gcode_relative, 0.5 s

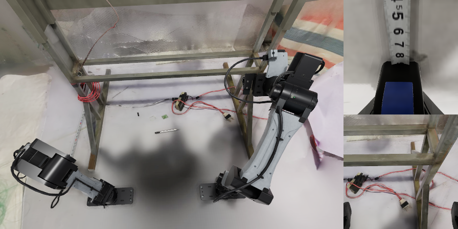R 285 -339 439, 82 0 -57, 0 -100 0, 98. L 77 488 31, -26 0 -97, -6 -100 2, 33. Camera -138 -32 927, 52 -1 -85, -4 -100 -2

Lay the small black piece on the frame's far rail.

T2 G91 G1 X2.6 Y2.6 Z3.4 A0.1 B-0.6 C0.0 S60.8
